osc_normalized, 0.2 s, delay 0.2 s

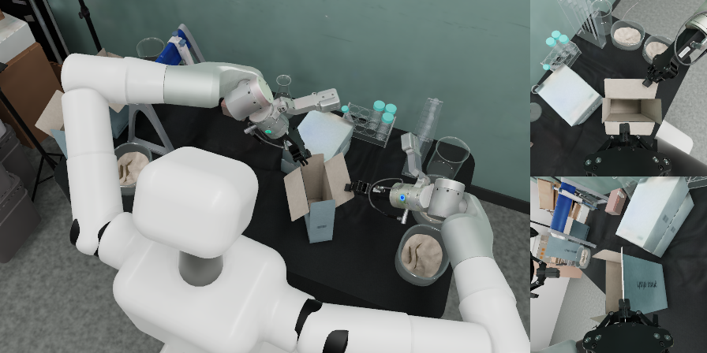R 421 -156 230, 17 80 -57, 38 -59 -71, 1. L 416 -37 309, 30 -44 -85, -83 -56 0, 0. Camera -250 -233 1255, 50 23 -83, 42 -91 0

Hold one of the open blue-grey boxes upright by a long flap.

[0.008, -0.006, -0.005, 0.002, -0.001, -0.001, 1.00, -0.005, -0.039, -0.003, 0.015, 0.008, -0.005, 1.00]
